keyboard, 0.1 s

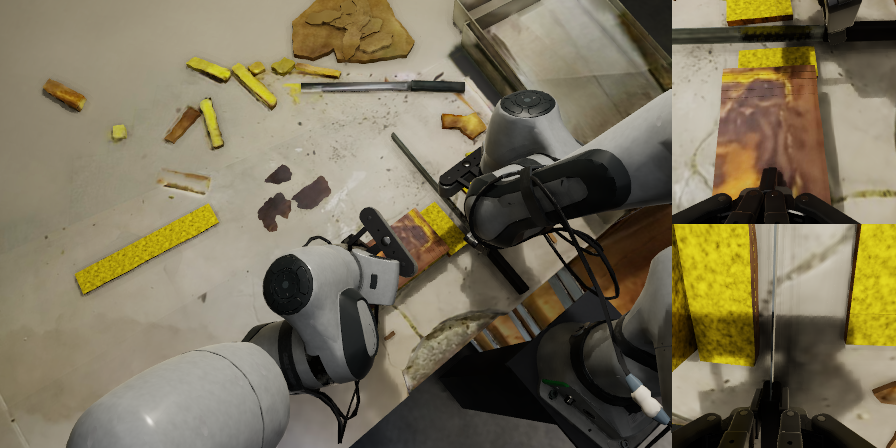R 287 912 250, 9 95 -30, 77 12 62, 17. L 82 885 207, 40 87 28, 56 1 -83, 1. Camera 943, 0 95 31, 100 0 0

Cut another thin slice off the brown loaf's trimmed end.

R> a3 s2 x17 L> x1
